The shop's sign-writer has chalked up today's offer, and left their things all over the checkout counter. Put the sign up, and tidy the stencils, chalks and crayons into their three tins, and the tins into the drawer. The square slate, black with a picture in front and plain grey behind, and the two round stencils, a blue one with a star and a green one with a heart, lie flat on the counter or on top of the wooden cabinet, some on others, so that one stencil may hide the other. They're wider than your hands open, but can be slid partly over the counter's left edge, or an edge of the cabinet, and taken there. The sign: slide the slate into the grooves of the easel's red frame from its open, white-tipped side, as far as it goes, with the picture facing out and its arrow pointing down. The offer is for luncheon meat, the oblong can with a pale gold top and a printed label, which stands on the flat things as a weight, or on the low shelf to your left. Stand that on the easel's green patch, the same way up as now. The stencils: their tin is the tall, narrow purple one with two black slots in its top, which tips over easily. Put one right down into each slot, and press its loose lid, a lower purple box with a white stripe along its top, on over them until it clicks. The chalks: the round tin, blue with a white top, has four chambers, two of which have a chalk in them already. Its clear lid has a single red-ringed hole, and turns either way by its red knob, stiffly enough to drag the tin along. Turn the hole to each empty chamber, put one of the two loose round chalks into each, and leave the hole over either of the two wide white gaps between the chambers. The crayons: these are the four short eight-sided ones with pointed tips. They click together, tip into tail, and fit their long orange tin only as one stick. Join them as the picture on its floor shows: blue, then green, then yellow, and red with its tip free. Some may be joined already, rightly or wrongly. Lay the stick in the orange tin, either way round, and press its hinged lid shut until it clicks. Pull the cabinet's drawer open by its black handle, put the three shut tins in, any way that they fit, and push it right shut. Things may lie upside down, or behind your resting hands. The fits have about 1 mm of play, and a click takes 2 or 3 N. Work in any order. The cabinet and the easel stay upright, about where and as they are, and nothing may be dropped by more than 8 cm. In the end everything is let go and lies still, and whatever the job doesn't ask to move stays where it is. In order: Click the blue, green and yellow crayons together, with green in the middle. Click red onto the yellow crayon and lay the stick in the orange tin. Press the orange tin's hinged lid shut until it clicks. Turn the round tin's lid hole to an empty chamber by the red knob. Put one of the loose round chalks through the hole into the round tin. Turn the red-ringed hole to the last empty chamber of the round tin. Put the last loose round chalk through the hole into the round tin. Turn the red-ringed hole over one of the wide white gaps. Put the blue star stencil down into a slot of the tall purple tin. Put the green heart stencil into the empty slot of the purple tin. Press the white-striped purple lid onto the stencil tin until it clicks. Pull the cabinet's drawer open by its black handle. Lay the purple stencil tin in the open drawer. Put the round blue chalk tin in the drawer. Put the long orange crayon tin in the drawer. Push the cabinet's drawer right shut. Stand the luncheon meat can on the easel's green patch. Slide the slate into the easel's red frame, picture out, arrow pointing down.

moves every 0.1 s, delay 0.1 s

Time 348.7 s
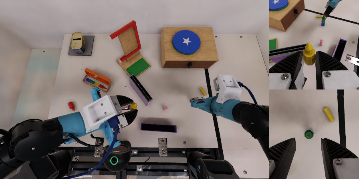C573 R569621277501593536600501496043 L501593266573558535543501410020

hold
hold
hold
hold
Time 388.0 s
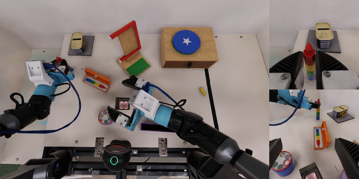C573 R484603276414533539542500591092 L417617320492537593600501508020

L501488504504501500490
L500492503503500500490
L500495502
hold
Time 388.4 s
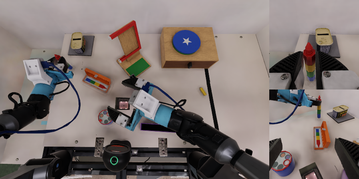C573 R484603276414533539542500591092 L417614321492534594600501508020

hold
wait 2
L501485499504500500490
L501470498507500500490
L506451495509499495490
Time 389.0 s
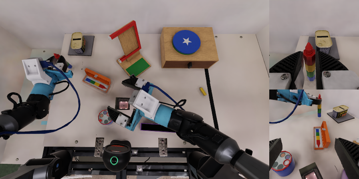C573 R484603276414533539542500591092 L418611321492531595600501508020

L511442491509498490490
L520449484500498479490
L526460479492498469490
L530485475482500463490
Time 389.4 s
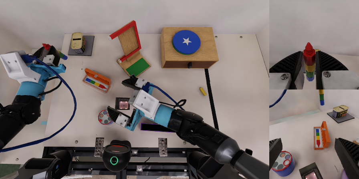C573 R484603276414533539542500591092 L422591319494522597599488509020

L532504474476501461490
L530521476472502462490
L528529477471502463490
L527536478470503465490
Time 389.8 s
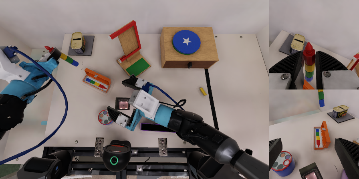C573 R484603276414533539542500591092 L433591311508546588583448519020

L528539479470503465490
L527547480468502467490
L525558481465501469490
L521565483464500472490
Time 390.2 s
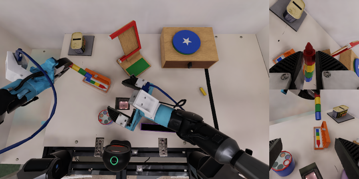C573 R484603276414533539542500591092 L439601306526562574564432534020

L518566485465499475490
L513558489472499482490
L510550492477499487490
L507530494486500492490
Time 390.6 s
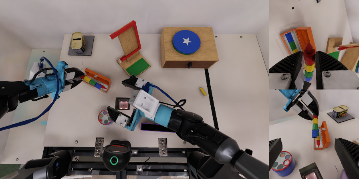C573 R484603276414533539542500591092 L443621302540575552548434559020

L506516495492501495490
L506506495495501496490
L506504495496501496490
L506504495496501496490
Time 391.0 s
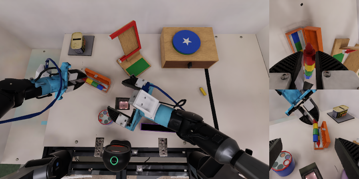C573 R484603276414533539542500591092 L443625302542577548545437563020

L506505494496501496490
L505504495496501496490
L503502497498500498490
L502501499
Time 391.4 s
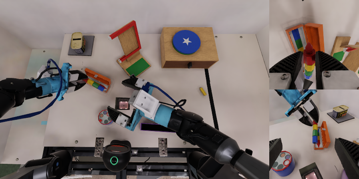C573 R484603276414533539542500591092 L444626301544578545544438564020

hold
hold
L501506502499498498490
L503511504498497497490
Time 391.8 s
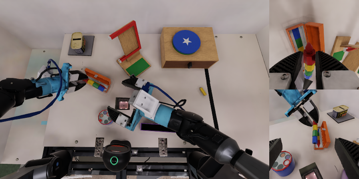C573 R484603276414533539542500591092 L444626301545577545543437565020

L503515505498497497490
L503518504499498497490
L502520502
L501520499
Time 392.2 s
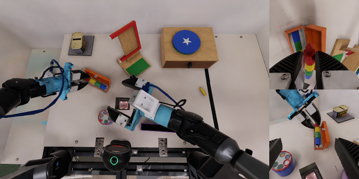C573 R484603276414533539542500591092 L445630303547576545538437567020

L500515498
L500509498
L500504498
L499503497
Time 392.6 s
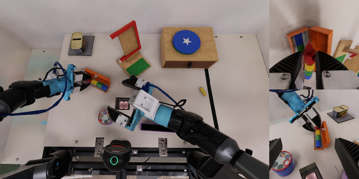C573 R484603276414533539542500591092 L446634304547576545537436567020

L499504497
L499504497
L500503497
L500502498
hold
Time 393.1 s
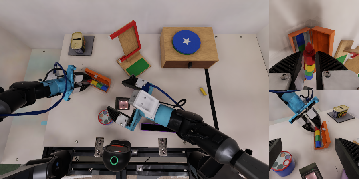C573 R484603276414533539542500591092 L445634303547576545538437567020

hold
hold
L500500500499500501514
L500500500499500501509
L500500500500500500505
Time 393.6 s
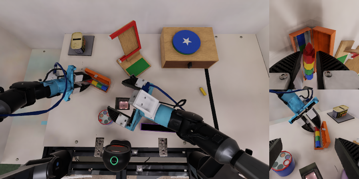C573 R484603276414533539542500591092 L445635303547576545538437568025

hold
hold
hold
hold
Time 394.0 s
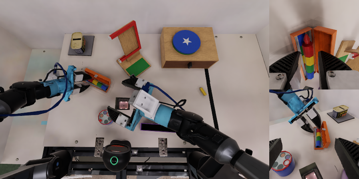C573 R484603276414533539542500591092 L445635303547576545538437568028

hold
L499491499
L497482497
L496475495
L496472494
L496480495
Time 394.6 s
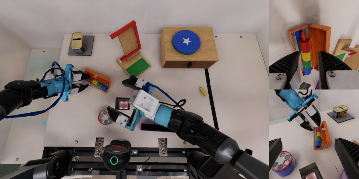C573 R484603276414533539542500591092 L445629302547576545538437568028

L498489497
L498495498
L499496499
L499496499
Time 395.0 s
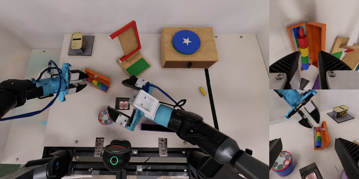C573 R484603276414533539542500591092 L445627301547576544538437568028

L499496499
L499496500
L499497500
hold
